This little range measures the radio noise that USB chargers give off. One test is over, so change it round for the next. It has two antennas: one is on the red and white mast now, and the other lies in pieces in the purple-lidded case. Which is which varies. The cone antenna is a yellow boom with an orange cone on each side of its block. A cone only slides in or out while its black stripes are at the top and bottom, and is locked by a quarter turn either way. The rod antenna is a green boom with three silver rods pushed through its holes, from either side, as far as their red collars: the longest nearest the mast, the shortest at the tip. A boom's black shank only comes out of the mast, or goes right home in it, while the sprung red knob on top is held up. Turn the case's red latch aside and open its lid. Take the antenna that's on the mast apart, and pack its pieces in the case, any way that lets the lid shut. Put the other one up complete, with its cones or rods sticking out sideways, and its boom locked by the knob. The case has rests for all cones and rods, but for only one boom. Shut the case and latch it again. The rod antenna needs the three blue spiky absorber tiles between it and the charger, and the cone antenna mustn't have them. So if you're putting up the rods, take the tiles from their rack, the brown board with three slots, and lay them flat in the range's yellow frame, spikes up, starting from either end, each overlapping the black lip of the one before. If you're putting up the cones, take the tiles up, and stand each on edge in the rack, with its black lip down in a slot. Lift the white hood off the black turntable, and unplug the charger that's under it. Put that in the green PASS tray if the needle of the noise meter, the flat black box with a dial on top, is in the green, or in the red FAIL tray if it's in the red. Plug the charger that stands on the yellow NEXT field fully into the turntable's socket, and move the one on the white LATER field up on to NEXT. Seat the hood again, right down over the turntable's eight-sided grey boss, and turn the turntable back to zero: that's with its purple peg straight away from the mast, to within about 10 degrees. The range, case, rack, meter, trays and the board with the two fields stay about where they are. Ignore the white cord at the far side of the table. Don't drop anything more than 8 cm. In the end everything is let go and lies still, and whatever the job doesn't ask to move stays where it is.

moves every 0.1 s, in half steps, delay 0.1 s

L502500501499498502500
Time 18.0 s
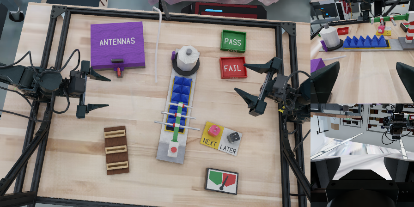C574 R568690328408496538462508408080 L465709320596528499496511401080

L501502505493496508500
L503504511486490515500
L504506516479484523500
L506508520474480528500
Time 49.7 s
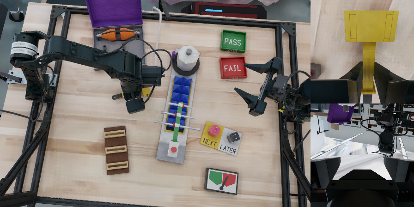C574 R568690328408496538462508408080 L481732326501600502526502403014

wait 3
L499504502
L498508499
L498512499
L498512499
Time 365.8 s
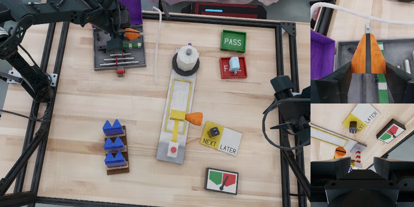C574 R581682290446582478535498406041 L479723380555583510505508400042

L569482392499510502490
L565480376499510502490
L558478365497510501490
L549476357497510501490
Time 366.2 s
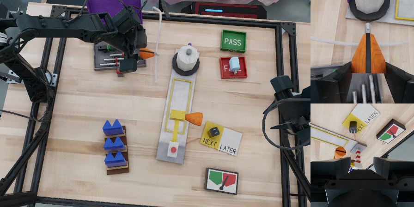C574 R581682290446582478535498406041 L492720358554584505498507400042

L538474352498510499490
L526474357499510497490
L514476361498510496490
L504476374497508493490
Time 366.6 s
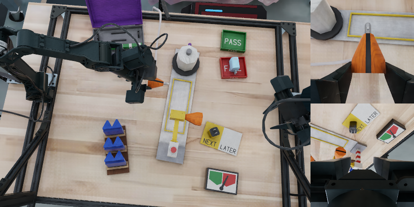C574 R581682290446582478535498406041 L499716332554584501491507401042

L497478389497508493490
L492482409498506496490
L492486432
L493490461498502499490
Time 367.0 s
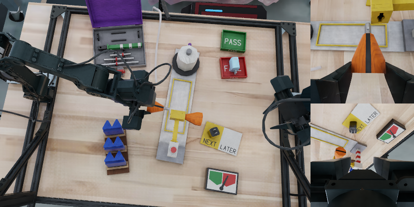C574 R581682290446582478535498406041 L499712309557582496485506401042

L498494485
hold
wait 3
L504498500498500496490
L508498498496500495490
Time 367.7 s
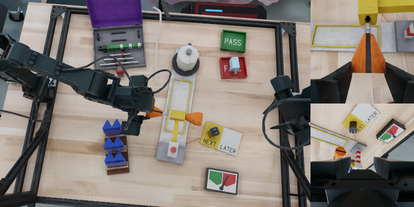C574 R581682290446582478535498406041 L498711305557582496485506401042

L505500499
L505500499
L504500500
L505500499
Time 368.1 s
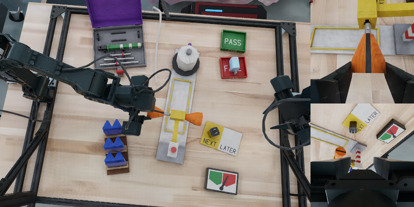C574 R581682290446582478535498406041 L499711304559581494485504401042

L507498500498502499490
L508500502
L506500501500504500490
L506500501
